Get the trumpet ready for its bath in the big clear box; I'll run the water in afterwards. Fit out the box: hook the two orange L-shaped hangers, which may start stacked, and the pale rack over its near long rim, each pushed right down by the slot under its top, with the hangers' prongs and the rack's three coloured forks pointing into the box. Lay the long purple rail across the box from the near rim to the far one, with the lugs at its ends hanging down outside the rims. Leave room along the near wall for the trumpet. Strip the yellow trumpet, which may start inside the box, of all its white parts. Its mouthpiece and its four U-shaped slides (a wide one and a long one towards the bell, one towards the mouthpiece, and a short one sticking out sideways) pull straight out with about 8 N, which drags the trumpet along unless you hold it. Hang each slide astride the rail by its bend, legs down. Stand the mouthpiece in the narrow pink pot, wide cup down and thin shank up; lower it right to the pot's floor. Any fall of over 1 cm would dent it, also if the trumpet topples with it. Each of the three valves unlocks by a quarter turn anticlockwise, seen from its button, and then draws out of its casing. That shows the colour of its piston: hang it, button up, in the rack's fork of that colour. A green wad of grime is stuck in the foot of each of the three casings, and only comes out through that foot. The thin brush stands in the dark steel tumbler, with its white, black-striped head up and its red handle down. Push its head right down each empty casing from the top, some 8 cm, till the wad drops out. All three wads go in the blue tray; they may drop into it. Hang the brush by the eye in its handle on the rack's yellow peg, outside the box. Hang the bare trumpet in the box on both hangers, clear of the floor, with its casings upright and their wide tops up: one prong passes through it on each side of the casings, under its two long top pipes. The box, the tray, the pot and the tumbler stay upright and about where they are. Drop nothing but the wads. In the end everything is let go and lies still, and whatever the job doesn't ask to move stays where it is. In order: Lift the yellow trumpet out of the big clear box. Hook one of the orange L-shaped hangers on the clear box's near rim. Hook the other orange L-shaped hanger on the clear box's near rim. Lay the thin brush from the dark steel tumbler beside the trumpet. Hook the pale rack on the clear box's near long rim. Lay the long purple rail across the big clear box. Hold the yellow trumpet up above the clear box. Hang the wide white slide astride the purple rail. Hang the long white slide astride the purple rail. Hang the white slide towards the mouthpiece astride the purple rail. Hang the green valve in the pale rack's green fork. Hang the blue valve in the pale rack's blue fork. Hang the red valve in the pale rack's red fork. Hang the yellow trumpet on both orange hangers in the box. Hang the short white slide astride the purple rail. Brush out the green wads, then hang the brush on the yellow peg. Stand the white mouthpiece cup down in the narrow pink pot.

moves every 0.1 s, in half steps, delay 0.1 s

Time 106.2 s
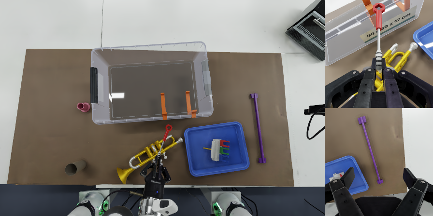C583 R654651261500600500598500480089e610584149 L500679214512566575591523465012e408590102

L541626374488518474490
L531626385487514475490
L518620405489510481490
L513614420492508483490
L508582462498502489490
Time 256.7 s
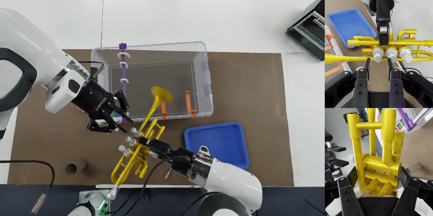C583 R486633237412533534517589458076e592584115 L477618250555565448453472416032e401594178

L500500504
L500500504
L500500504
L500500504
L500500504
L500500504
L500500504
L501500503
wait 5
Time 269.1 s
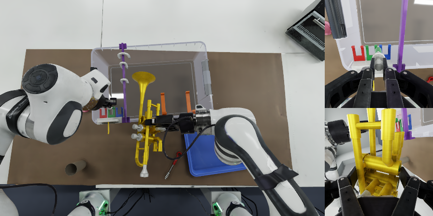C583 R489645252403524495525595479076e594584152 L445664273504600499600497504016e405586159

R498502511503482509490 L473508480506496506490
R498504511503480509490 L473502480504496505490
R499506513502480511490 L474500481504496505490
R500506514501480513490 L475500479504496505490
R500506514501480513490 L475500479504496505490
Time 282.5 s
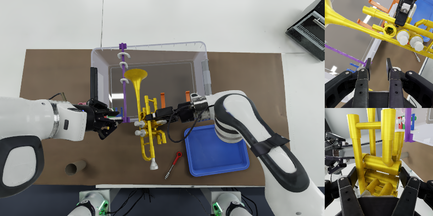C583 R489647256404518481521597486076e595589166 L466634258550586507545481413029e404583136

L544470476511540479500
L539474480510534480500
L533480486508528484500
L531482489507526485500
L531484492505524484500
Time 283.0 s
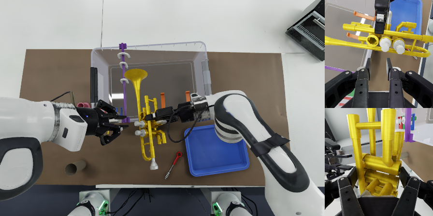C583 R489647256404518481521597486076e595589166 L473630254557582502527484405029e403583136

L530484493505524484500
L531484496505522484500
L527486498504520486500
L522488500501516487500
L516488501500512488500
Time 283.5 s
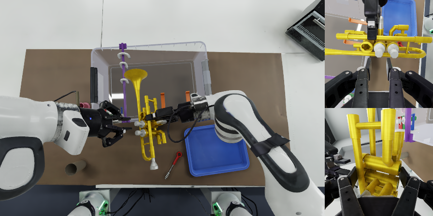C583 R489647256404518481521597486076e595589166 L476629252559581500518486403029e403583137

L513490501500510488500
L513490501500508488500
L513490501500508488500
L509492501501508491500
L506496502500506496500
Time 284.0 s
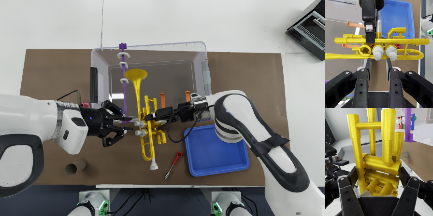C583 R489647256404518481521597486076e595589166 L477628252562578498514486402029e403583138

L503498502
hold
hold
hold
hold
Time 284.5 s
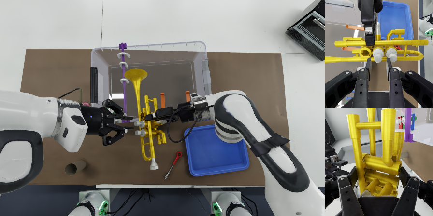C583 R489647256404518481521597486076e595589166 L478628253563577496512486402029e403583140

hold
L507510497
L514520497
L518528497
L517530499502498501500
L518530502
L517526504504496500500
L517526504504496500500
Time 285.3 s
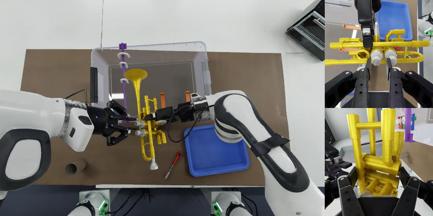C583 R489647256404518481521597486076e595589166 L480631252563578495511485402029e403583140

L515526503504496500500
L515526503
L513526501
R497498498 L512526500
R497498498 L512524500
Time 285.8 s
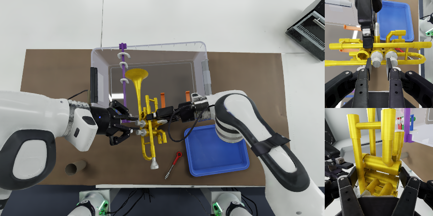C583 R490648257404519481521597485076e595589166 L482632252563577496511485402029e403583140

R497496498 L512524500
R495496497 L510522499
R493494496 L508520498
R493494496 L508520498
R493494496 L508520498
R493494496 L508520498
R493494496 L504514498
R493494496 L500510500
R493494496 L497506501
R493494496 L494502501
R495494497 L490496501
R494494498 L487492501500500500500
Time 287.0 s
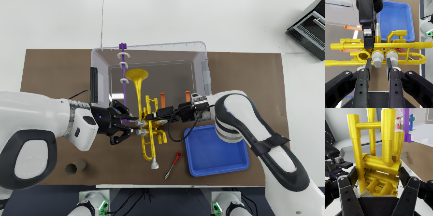C583 R489648256404519481521597485076e595589166 L482632253563577496512486402029e403583140

L487492501
R509508508 L487492501
R516514513 L490492501
R516514513 L490492501
R512514510 L490492501
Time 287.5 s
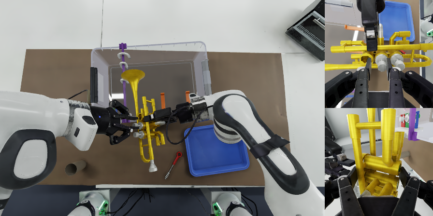C583 R488646255404518480521597487076e595589166 L481632253563577496512486402029e403583140

R508512505 L490492501
R503510502 L491494499
R500506500 L496496500
hold
hold
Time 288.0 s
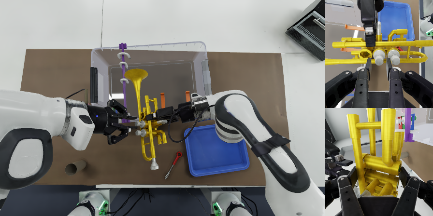C583 R489647256404518481521597485076e595589166 L480631253563577496512486402029e403583140

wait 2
L506508499
L508512498
L511516498502498501500
L510518499
L512522500
L512524503
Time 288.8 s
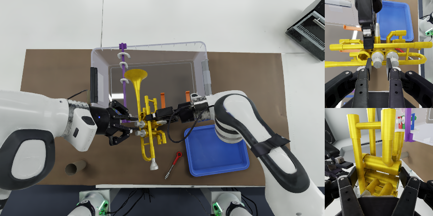C583 R489647256404519481522597485076e595589166 L481632252563577495511486402029e404583140

L514526504
L512522503
L511520502
L512518500
L512518500
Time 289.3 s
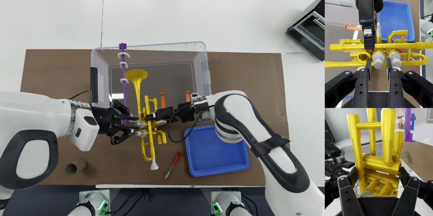C583 R489647256404519481522597485076e595589166 L482633252563577496511486402029e404583140

L512518500
L510516499
L507510497
L504502498
R502500504
